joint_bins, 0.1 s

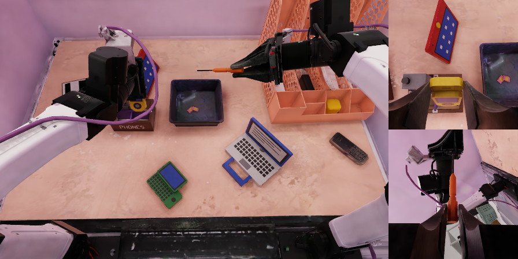R joints 9 95 85 -38 -60 68, 348 -87 297, 20 90 -38, -46 -25 -85, 13. L joints -25 84 58 -4 -19 -12, 406 177 184, 88 -2 -48, -2 -100 1, 44. Camera -24 18 701, 48 -1 -88, -1 -100 0

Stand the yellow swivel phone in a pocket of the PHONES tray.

128 128 128 128 128 128 0 128 129 128 128 128 128 0
